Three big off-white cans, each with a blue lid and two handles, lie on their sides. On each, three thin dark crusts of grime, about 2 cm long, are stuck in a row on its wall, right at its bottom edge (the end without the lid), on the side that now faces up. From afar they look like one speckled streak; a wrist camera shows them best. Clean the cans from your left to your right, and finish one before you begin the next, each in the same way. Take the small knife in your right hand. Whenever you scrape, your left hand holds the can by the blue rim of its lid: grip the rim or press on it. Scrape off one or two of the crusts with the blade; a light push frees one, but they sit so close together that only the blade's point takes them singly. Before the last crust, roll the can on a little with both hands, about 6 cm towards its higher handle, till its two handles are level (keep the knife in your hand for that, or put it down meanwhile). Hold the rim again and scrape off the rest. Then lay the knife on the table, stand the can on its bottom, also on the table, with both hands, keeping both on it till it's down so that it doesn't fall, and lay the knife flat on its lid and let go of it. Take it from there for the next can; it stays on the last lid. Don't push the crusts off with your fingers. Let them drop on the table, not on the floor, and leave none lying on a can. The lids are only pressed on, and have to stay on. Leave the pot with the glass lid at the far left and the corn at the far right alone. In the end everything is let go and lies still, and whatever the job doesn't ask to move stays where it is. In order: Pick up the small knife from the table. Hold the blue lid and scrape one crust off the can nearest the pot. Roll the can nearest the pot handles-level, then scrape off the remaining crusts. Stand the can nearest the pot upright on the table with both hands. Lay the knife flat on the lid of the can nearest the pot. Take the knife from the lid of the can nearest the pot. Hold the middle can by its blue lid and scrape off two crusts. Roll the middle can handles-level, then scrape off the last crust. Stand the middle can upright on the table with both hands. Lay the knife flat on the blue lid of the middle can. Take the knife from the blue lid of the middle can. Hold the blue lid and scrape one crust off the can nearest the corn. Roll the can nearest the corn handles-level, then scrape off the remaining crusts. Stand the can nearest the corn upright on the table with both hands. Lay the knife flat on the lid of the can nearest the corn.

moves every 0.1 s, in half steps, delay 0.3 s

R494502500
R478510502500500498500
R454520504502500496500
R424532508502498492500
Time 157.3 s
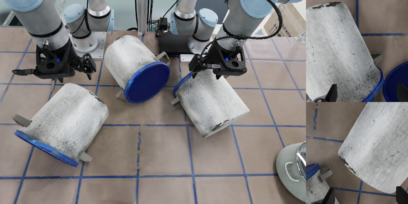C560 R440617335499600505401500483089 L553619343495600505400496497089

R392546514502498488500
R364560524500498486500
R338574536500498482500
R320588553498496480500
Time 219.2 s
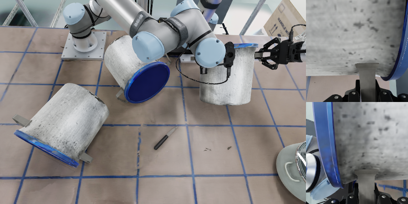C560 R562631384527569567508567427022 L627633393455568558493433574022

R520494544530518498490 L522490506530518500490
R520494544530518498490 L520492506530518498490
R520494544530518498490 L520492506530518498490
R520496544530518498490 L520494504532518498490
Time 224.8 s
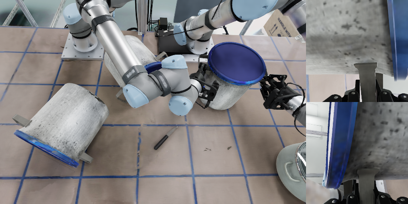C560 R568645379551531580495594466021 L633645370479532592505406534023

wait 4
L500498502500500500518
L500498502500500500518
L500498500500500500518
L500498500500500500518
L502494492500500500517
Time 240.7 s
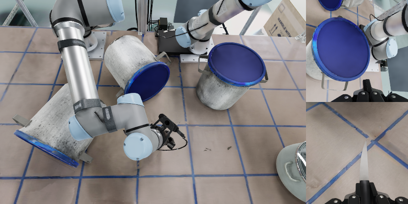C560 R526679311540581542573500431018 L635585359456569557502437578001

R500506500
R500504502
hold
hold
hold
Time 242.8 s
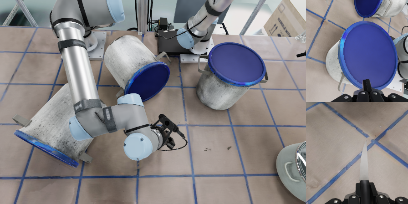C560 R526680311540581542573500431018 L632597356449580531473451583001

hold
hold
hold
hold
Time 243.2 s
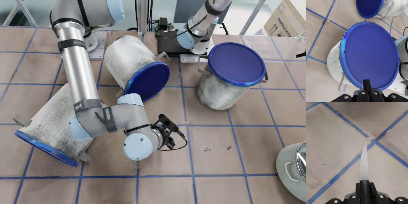C560 R526680311540581542573500431018 L632597356449581530472452583001

hold
R502490506
R504478514
R508448536500502502490
R514420556500504502490
R518394574498506502490
R520376586498506502490
R522364592498506502490
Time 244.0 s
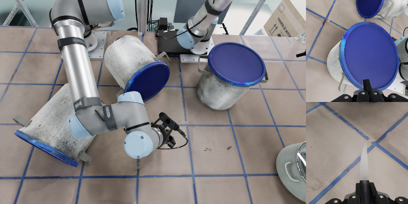C560 R526678313540582542572501431018 L632597356449581530472452583001

R522358596498506504490
R522356598498506504490
R522356600498508504490
R522356600498508504490
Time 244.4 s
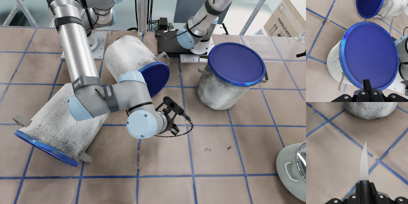C560 R528664322540582541571501429018 L632597356449581530472452583001

R522356600498508504490
R522354600498506504490
R522354602498506504490
R522358598498506502490
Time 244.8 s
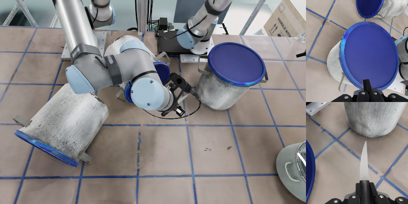C560 R531646334540583539569501427018 L632597356449581530472452583001

R520364596498506502490
R516386580498506502490
R514408566
R510438544
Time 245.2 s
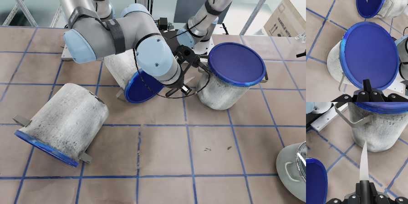C560 R534629346540584537567502425017 L632597356449581530472452583001

R506462526
R504478514
R502488506
R500494502
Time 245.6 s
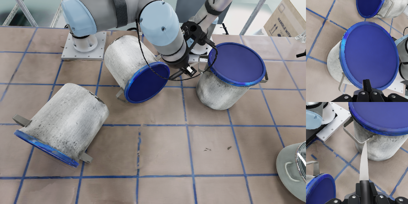C560 R536617354540585536565502424017 L632597356449581530472452583001

hold
hold
hold
hold
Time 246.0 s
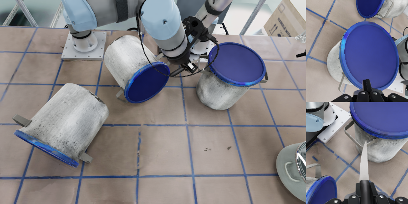C560 R536616355540585536565502424017 L632597356449581530472452583001

R518504502
R564510506498504500490
R630522516498510500490
R704536535498516498490
R766546563500520496490
R724540557502516496490
R744544583504518494490
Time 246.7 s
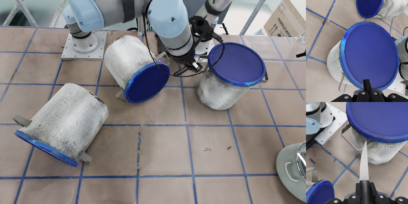C560 R543616356540585534564501423017 L632597356449581530472452583001

R744546605506516492490
R692536587506512492490
R682536595506512492490
R640530582506508494490
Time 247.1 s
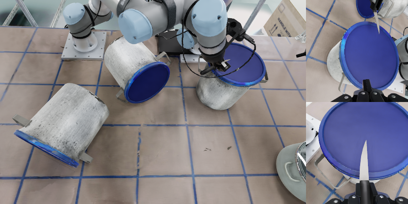C560 R571620363544584531558500418017 L632597356449581530472452583001

R598522560504506496490
R562516540
R534512522
R518508510
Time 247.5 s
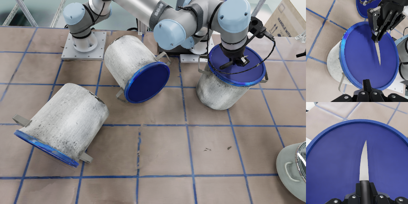C560 R593624374548582531553500415017 L632597356449581530472452583001

R508506504
R504506502
hold
hold
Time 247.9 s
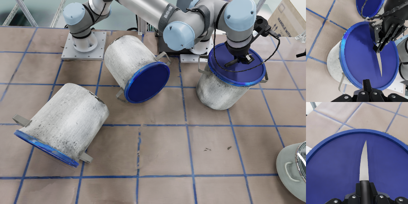C560 R599625378549582531552500415017 L632597356449581530472452583001

hold
hold
hold
hold
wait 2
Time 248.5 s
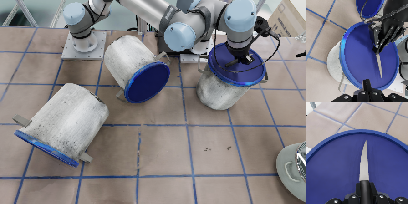C560 R600626378549581531552501415017 L632597356449581530472452583001

R500496500
R500496500
R500496500
hold
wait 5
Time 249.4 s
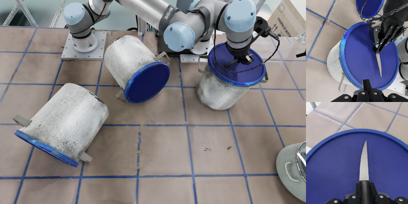C560 R599626378549581531552501415017 L632597356449581530472452583001

R502504500
R502508500
R504514500
R506520500
R506522502
R504524502
R504524502
R502520502
R502518502
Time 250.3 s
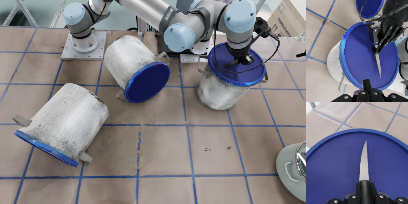C560 R600627377549581530552500415017 L632597356449581530472452583001

R502516502500500500520
R502514502500500500520
R502512502502500500523
R502508502502500500523
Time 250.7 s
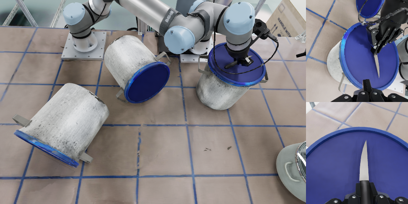C560 R600628378549581530552500415017 L632597356449581530472452583001

R498498502502500502514
R496490500
R490484496
R486478492
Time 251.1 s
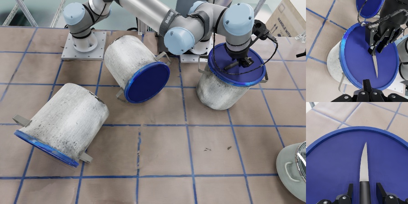C560 R600629378550581531552500415039 L632597356449581530472452583001

R488482490
R490484492
R494486494
R496490496
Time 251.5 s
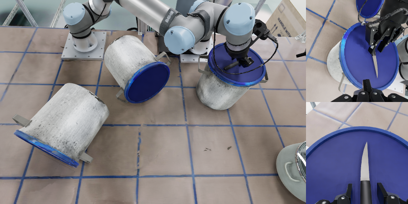C560 R599628378549581531552501415040 L632597356449581530472452583001

R498492498
R498494498
R498494500
hold
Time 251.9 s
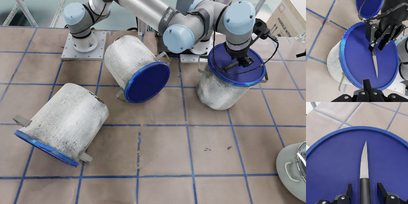C560 R599627377549582531552501415040 L632597356449581530472452583001

hold
hold
hold
hold
